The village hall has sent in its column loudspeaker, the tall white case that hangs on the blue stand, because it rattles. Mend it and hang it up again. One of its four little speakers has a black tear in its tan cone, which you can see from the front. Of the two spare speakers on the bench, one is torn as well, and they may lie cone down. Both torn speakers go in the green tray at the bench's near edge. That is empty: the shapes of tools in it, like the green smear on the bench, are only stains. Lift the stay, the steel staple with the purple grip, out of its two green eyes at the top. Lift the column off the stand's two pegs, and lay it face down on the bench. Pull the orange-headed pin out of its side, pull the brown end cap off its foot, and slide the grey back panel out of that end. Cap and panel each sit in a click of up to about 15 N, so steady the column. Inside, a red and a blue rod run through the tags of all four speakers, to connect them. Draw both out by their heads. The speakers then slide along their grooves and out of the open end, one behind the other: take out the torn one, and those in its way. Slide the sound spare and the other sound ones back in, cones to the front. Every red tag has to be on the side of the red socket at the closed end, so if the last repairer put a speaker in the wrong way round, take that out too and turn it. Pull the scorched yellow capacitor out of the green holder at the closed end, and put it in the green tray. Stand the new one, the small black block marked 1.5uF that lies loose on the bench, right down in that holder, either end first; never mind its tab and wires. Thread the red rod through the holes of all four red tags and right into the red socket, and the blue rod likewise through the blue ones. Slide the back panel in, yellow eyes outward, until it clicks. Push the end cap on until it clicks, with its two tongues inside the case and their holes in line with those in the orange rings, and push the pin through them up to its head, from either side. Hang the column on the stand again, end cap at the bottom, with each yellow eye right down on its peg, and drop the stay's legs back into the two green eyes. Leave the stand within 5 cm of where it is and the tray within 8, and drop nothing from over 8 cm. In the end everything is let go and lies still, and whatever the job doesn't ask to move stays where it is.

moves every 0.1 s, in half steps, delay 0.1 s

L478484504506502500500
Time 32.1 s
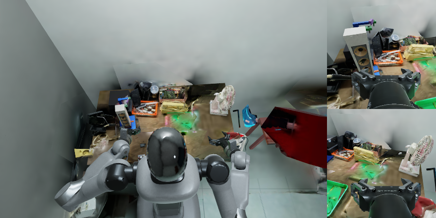C561 R582819382475558578595500530102e581780236 L441821404508560580599503488102e372771275

L455468508513502501500
L427446514518504505500e456384475
L415434515520504505500e473394454
L418420525514506506460
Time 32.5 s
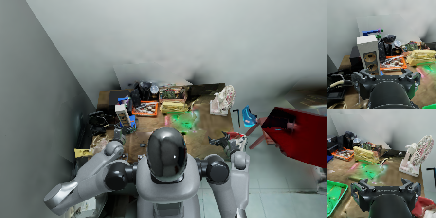C561 R582819382475558578595500530102e581780236 L429811407510550586599505485102e368759271

L423414530506506507460
L456406550491506507460
L482410561477506506462
L511424570472508506473e443398653
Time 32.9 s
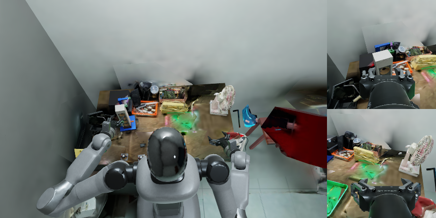C561 R582819382475558578595500530102e581780236 L421795414514557581598507479050e364747275

L520452565471506506485e458364655
L515476546479504506500
L511486539482502503500
L517496533480500501500
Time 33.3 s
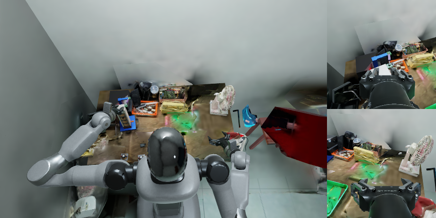C561 R582819382475558578595500530102e581780236 L426789423515570570597505474036e358730298

L514490536484500502500
L510494528488500501500
L506498521490500501500e516440541
L507498517492502500500e518440534
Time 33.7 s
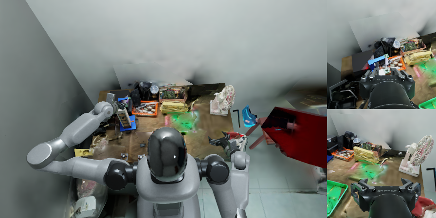C561 R582819382475558578595500530102e581780236 L430788428515577562596502473036e361716312

L502498516494500502500
L502500514494498502500
L506498513492500500500
L506498515492500500500e526442528
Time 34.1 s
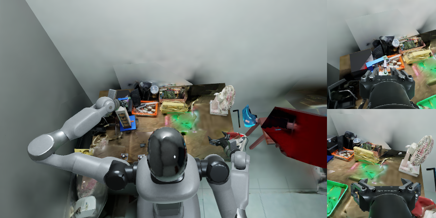C561 R582819382475558578595500530102e581780236 L432788431516581556596501472036e364705318

L504496513e530436525
L496498507
L497502503
hold
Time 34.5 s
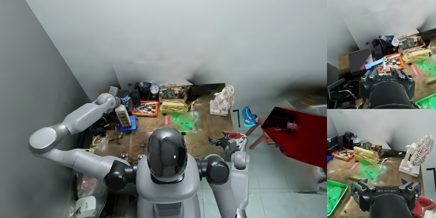C561 R582819382475558578595500530102e581780236 L432788432515582555596501472036e368698322

hold
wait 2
L502512506498500499500
L503522512
L502522514e523468523
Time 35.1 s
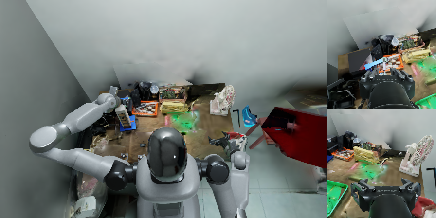C561 R582819382475558578595500530102e581780236 L433790433516583554596500472036e369696324

L501512510e525460516
L496510507
L498510507
L500512508e519476516
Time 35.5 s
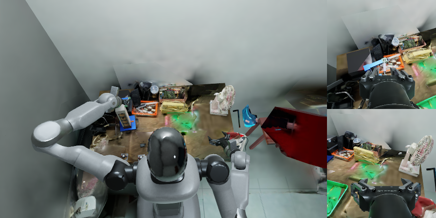C561 R582819382475558578595500530102e581780236 L433793435516583554596500472036e373692327

L502512508e524470518
L498512509
L498510507
L499504502
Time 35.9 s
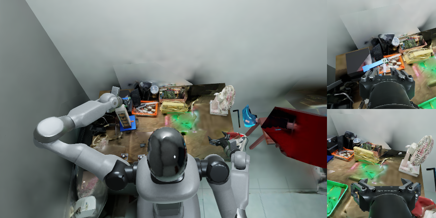C561 R582819382475558578595500530102e581780236 L433795437516583554596500472036e376688330

Le509488504
L501498502500500500464e509488504
L500500500500500500464
L498500501500500500476
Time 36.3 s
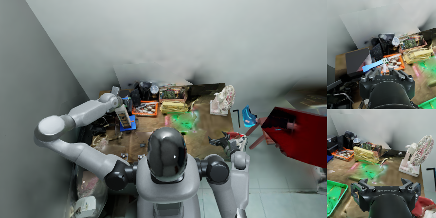C561 R582819382475558578595500530102e581780236 L434795437516583554596499472008e376687330

L500500500500500500492
L500500500500500500492
L500500500500500500492
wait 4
L500480500
L500462500
L499456502
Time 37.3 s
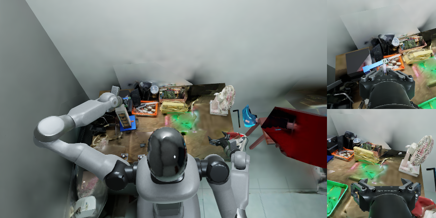C561 R582819382475558578595500530102e581780236 L434792437516583554596499472008e377685329

L499460502e522460490
L495472518e532456504
L486486531
L479500535
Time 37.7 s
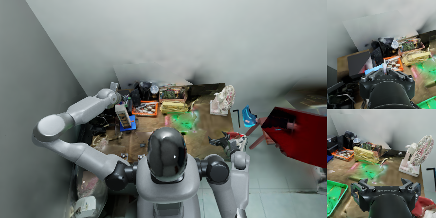C561 R582819382475558578595500530102e581780236 L433786439516583554596499472009e381680329

L482504534499500502492
L492514523e528482526
L497522513e527482522
L496526501
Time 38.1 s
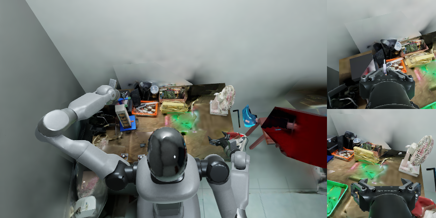C561 R582819382475558578595500530102e581780236 L431789444515583554596500472009e384679333

L498522499
L502516499
L502518499e513494511
L500518500e515492510
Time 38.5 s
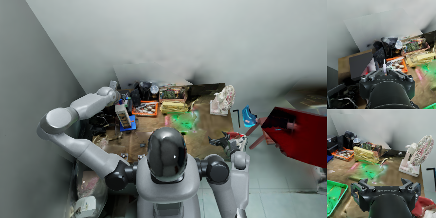C561 R582819382475558578595500530102e581780236 L430792444515583554596500472009e385679335

L501518498
L501516498
L502508499
hold
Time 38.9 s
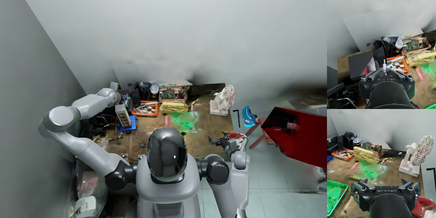C561 R582819382475558578595500530102e581780236 L430795444515583553596500472009e387678337

hold
hold
L502502499500500500522
L502500499500500500522
L502500499500500500519
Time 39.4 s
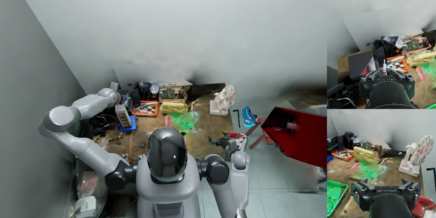C561 R582819382475558578595500530102e581780236 L430795444515583553596500472017e387678337

L502500499500500500506
hold
hold
hold
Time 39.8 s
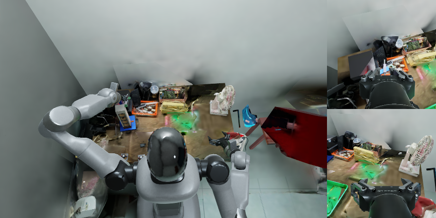C561 R582819382475558578595500530102e581780236 L430795444515583553596500472029e386678335

hold
L496482487
L493464475
L483468453502488499540
L478484436500478500540
L487498439498482499540e492484457
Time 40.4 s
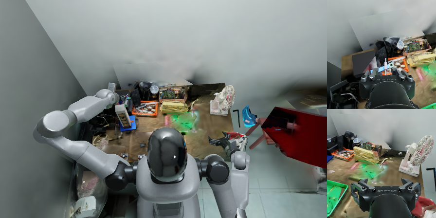C561 R582819382475558578595500530102e581780236 L427789436510583555598501481058e384675328

L486498444500480500534
L477502438500474500522
L486506444499482498511
L492514455500484500500
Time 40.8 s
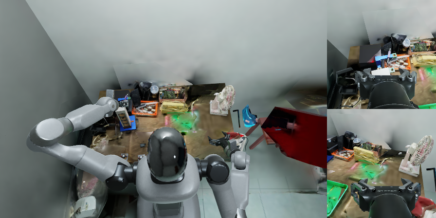C561 R582819382475558578595500530102e581780236 L423789426503582557600500495091e382674320

L491516461500482500500
L498520461498486501500e485514490
L496516470500488500500e481518491
L501510481499492498500
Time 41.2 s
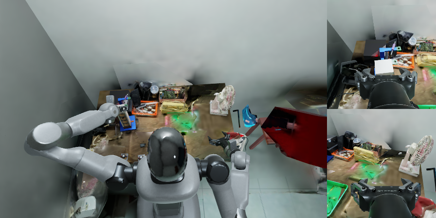C561 R582819382475558578595500530102e581780236 L421791420496582557600501506091e381674317

L502510485
L501510489500494500500
L501512487500494500500
L503512487500496500500e484522500
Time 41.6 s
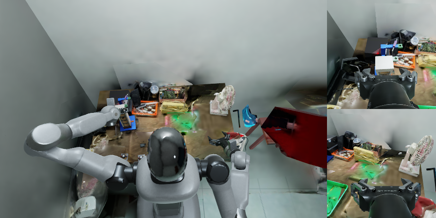C561 R582819382475558578595500530102e581780236 L422794417494582556599500511091e379676317

L501512487500494500500e479526500
L503512489
L504506493
L501504498
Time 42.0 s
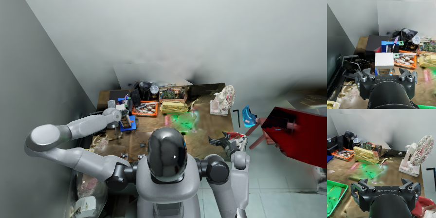C561 R582819382475558578595500530102e581780236 L422795415492582556599500513091e377679318

hold
hold
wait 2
L497514511500498500500
L493528521
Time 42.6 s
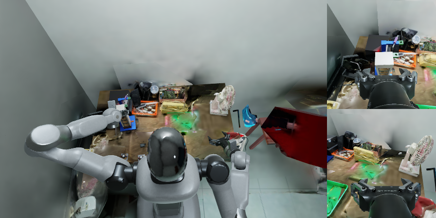C561 R582819382475558578595500530102e581780236 L422796415492582556599500514091e377679319

L493536527
L493536529e494528537
L495522518e491526521
L496520516
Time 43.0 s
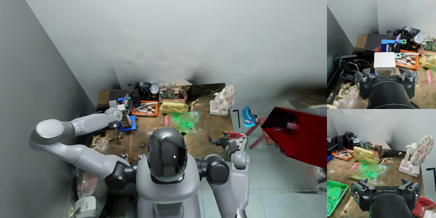C561 R582819382475558578595500530102e581780236 L421804419492583556599500514091e377683326

L499520519
L497522518
L496514516
L497512511
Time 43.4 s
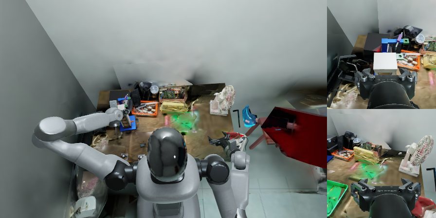C561 R582819382475558578595500530102e581780236 L421808422492583556599500514091e377686330

L499510511e494516510
L499510511e494516510
L497512511
L497512511
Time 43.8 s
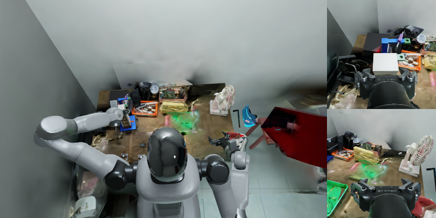C561 R582819382475558578595500530102e581780236 L420810424492583556599500514091e377687332

L498508509
L500502506
L501500504
L501498504502500499460
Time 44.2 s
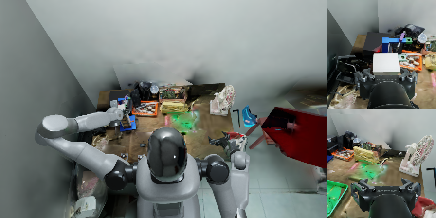C561 R582819382475558578595500530102e581780236 L420811425492582556599500514091e377688333

L501498502502500499460
L500500500500500500460
L500500500500500500460
L500500500500500500460
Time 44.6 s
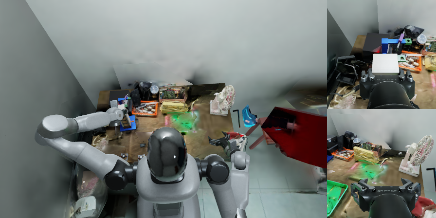C561 R582819382475558578595500530102e581780236 L420811425492582557599500514065e377688333

L500500500500500500460
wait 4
R479500506501490504500 L500490500
R459500509504482505500 L500480500
R448500514504476507500 L499472502
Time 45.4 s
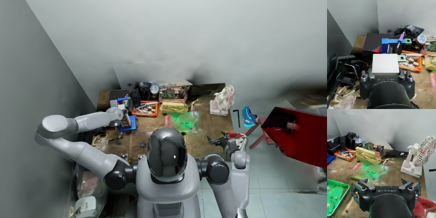C561 R578819383470556577593502536102e585780237 L420809425492582556599500514065e377687332

R442500514503474510500e565488524 L499470502
R436500518505472509490e576488533 L499468502
R430504515505468509490 L499466502
R449504512502478508492 L499474502e489506482
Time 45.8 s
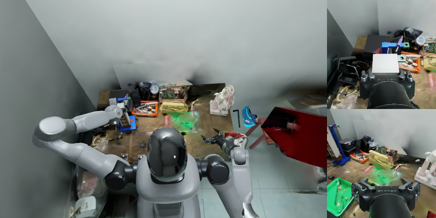C561 R565818386451551570584506554095e595780243 L420804424492583556599500514065e376686328

R452502513502478508500 L501478498e485512481
R436500516505470509500 L506478492
R454500513504478507500e547504543 L508478498
R454500513504478507500e544504548 L510486476
